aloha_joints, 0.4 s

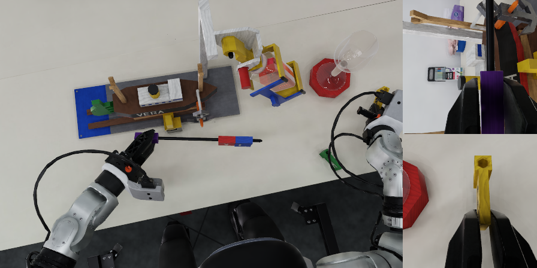R joints -3 -48 -21 -4 75 43 -37, 278 -382 51, 65 -41 -64, -58 -81 -7, 6. L joints -15 80 -27 -23 12 -14 -1, 288 107 150, 65 -71 -28, -36 4 -93, 15. Camera 142 39 844, 19 -4 -98, -19 -98 0
[-0.260, 1.389, -0.466, -0.400, 0.209, -0.242, -0.017, 0.18, -0.048, -0.832, -0.362, -0.065, 1.300, 0.755, -0.639, 0.08]

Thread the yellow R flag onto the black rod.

[-0.260, 1.389, -0.466, -0.400, 0.209, -0.242, -0.017, 0.00, 0.192, -0.728, -0.527, -0.308, 1.454, 0.715, -0.420, 0.00]
